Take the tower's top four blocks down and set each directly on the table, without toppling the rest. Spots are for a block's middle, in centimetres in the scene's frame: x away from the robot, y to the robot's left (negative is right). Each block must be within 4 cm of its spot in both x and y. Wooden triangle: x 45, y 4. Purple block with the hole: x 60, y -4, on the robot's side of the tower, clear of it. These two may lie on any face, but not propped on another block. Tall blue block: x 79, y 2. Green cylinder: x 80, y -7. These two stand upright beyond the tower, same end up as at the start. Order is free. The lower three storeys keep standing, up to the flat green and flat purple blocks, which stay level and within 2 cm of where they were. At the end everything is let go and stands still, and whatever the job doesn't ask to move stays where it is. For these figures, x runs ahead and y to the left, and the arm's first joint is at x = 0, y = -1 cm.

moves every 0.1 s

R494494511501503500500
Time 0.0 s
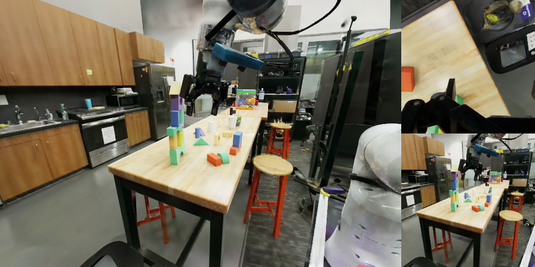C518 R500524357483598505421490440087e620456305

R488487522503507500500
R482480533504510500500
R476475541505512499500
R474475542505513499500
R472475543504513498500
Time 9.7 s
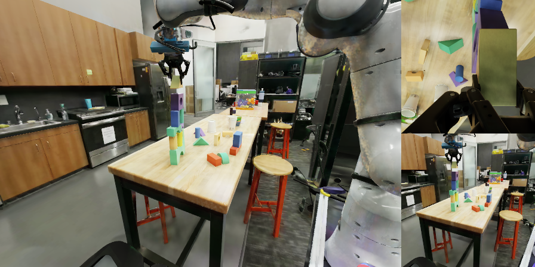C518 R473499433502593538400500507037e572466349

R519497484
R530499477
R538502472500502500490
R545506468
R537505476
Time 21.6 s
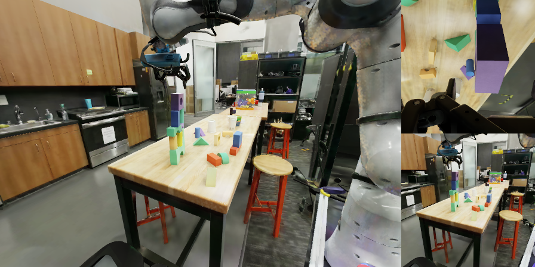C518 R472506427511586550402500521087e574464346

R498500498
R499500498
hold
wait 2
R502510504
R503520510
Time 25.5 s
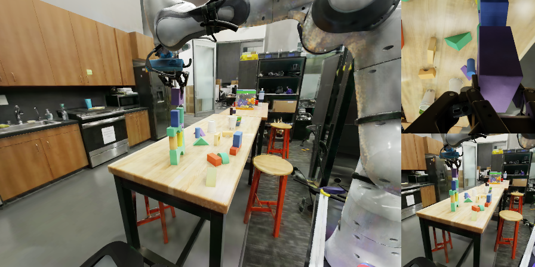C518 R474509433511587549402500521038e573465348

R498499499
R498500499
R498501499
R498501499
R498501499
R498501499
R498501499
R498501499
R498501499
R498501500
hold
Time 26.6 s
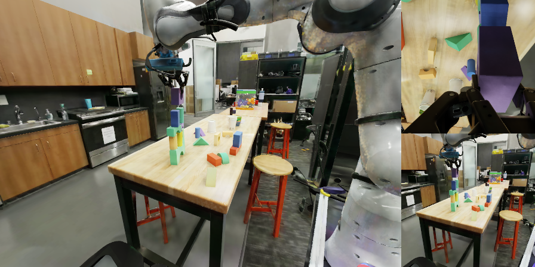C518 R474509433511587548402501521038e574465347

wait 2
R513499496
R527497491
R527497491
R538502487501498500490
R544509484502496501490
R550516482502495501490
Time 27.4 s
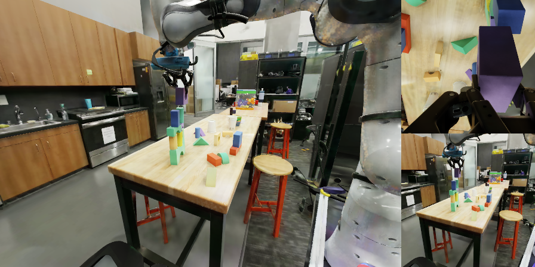C518 R480509429510588547402501520038e579461343

R544515486503496501490
R542524486503496500490
R538532486503494501490
R537542486502493501490
R532534490502494501490
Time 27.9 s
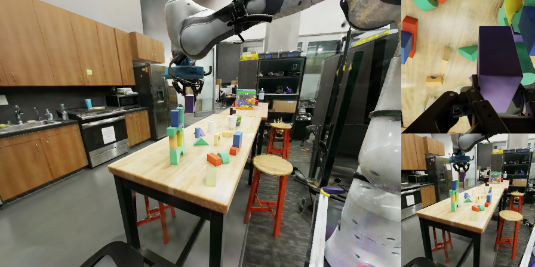C518 R490518425508587548401501514038e588456334

R529536491502495501490
R524539491502494501490
R521546491502493502490
R518537493502494502490
R517538495502494501490
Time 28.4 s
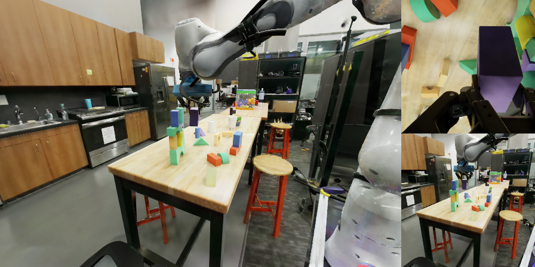C518 R494533422505588547400501508038e592455331

R514539496503494501490
R513544497503493501490
R512536498503494501490
R510538499503495501490
R507541501503497502490
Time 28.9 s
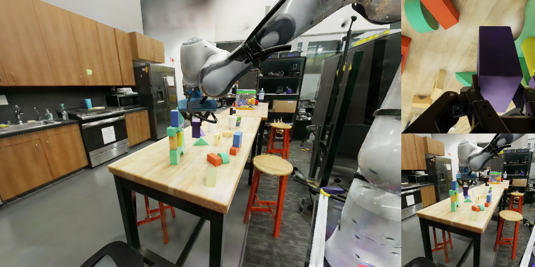C518 R495546420502588548400502500038e592455331

R505548501503497502490
R504541501502498502490
R504543501
R503544501502500502490
R503548500502501503490
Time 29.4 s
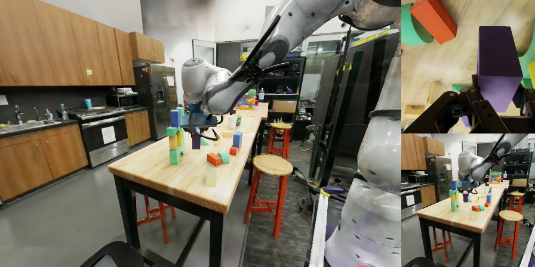C518 R495560421501587549400503498038e589457336

R503541499502501503490
R503538499501500503490
R504533500
R504530499
R505527499
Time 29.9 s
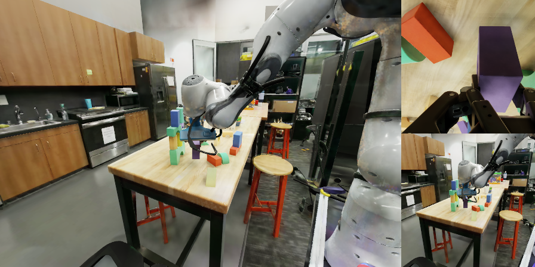C518 R494572421501587549400503498038e585459342

R505524498
R505520497
R505517497
R505515496
R505515496
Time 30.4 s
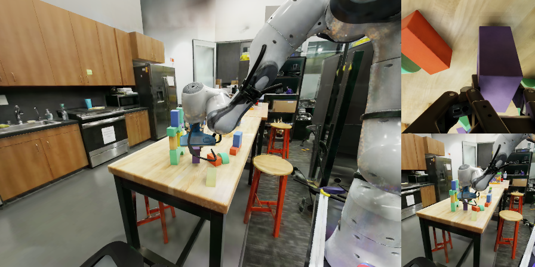C518 R494578421501587549400502498038e583460345

R505514496
R505513496
R504511496
R504509495500500503539
R504507495501500503539
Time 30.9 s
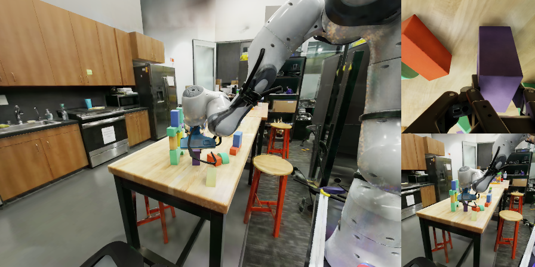C518 R494580421501587549400502498042e582461346

R504506496501500503539
R504505496501500503530
R504505495500500503520
R504505495500499502511
R504505495
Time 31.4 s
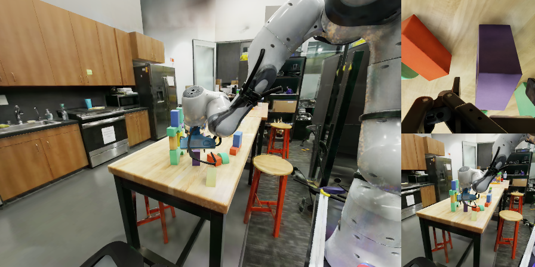C518 R494580422501587550400502499077e582461346

R504505495
R504505495
R504505495
R504505495
R504503496
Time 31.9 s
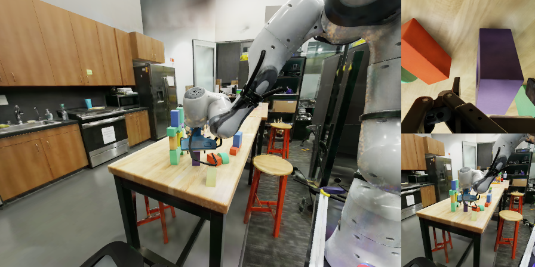C518 R495582421500587549400501498077e582461346

R503501497
R502499498
R502498499
R502498499
R502498499
R502498499
R502498499
R502498498
R502497498
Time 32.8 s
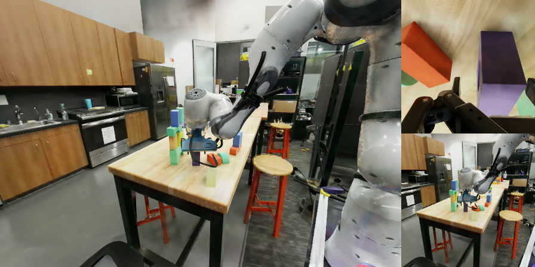C518 R495582421499587549400501498077e582461346

R502497499
R502497499
R502497499
R502497499
R502497499
R501481499
R501467500
R501448489
R502436477
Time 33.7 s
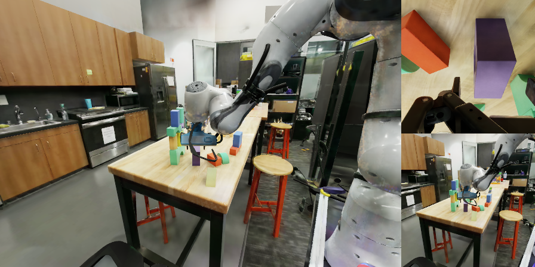C518 R494574421497586550400498498077e585459342

R500430465
R499429458499500497500
R493431458499500497500
R487434461498501496500
R476437471498504496510
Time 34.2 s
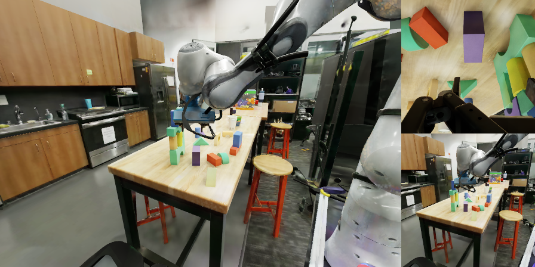C518 R490547408498585552400497500078e593455327

R465439479497506496510
R455446497496507497507
R447453512495509498500
R453472523494508498500
R462489527493507498500
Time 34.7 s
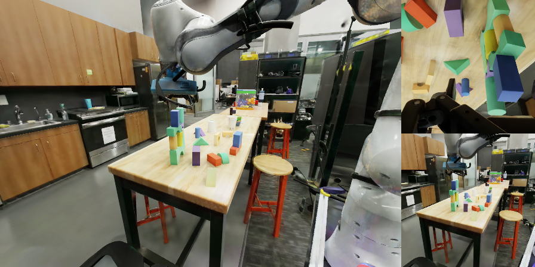C518 R478525408502584554400497508087e589456330

R472501526494506497500
R479503523495504497500
R484502519497503497500
R487500515497503498500
R490500512497503498500
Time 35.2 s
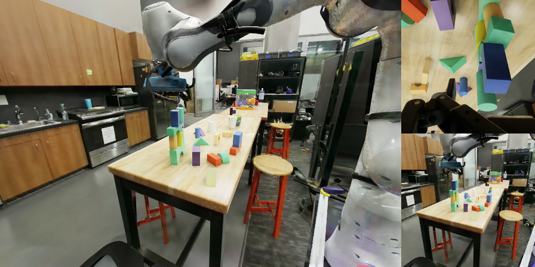C518 R473525415504586552401498512087e582459337

R491500511497503498500
R492500511497502498500
R492501511497502498500
R493502509497502498500
R494503506497501497500
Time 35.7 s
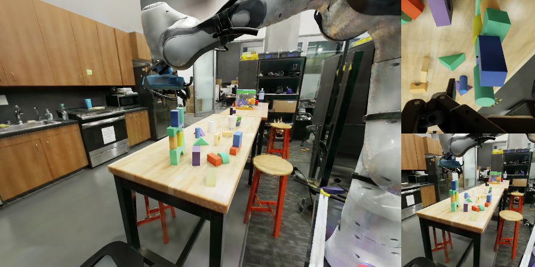C518 R471524418505586551401498514087e580460339

R495503504498501497500
R496503502498501497500
R496503501498501498500
R496503500497501498500
R496503500497501498500
R496503500497501498500
R496504500497501498500
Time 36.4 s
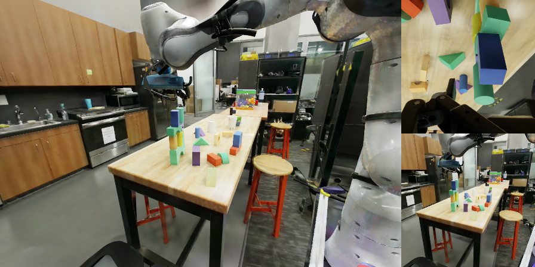C518 R471523419506586551401498514087e579460340

R496504500497501498500
R496504500497500498500
R496503499498500498500
R496503499
R497502498
